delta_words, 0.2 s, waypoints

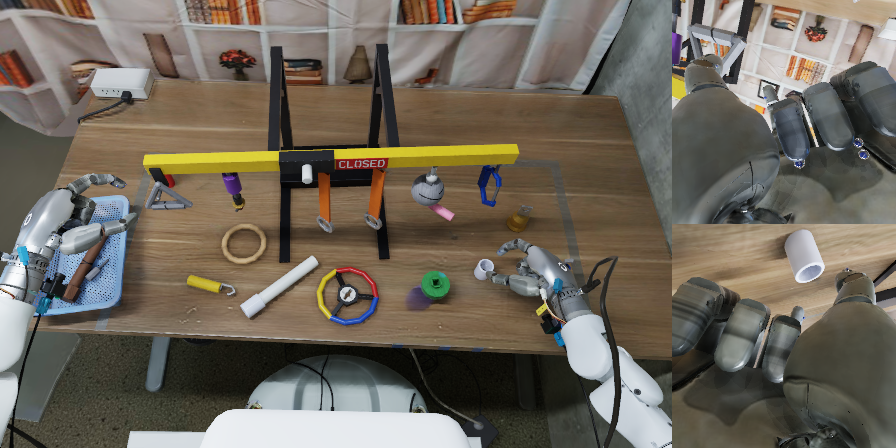R 340 937 437, -51 80 32, -54 -1 -84, 45, tips -59 -133 237, -57 -187 236, -27 -142 137, -6 -144 132, 16 -145 128. L -356 708 444, 71 52 48, -44 -21 87, 51, tips -53 139 228, -53 201 229, -21 153 128, -1 156 123, 20 157 118. Camera 1015, 0 87 50, 100 0 0

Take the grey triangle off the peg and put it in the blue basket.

R right 0 open 3t500499500i500500500 L right 17 down 2 away 8 cw 2 tipright 1 open 3m500500500
